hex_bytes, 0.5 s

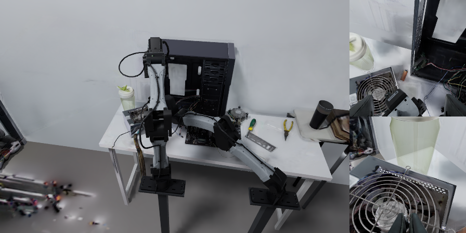R -148 847 990, -75 33 58, 61 0 79, 6. L -92 583 960, -11 66 75, 99 0 14, 57. Camera 979, 0 67 74, 100 0 0

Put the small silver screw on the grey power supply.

6C37D78038027EA802FFF8008008008008008006BC
